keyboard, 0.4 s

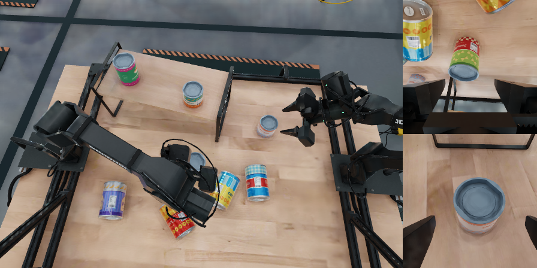R 285 718 408, -71 69 16, 22 0 98, 79. L -32 688 233, 18 81 55, -98 9 18, 79. Camera 810, 1 89 45, 100 -2 0

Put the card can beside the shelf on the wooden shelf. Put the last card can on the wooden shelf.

R> d1 f10 e1 L> d4 f11 s1 i2 e3 j2
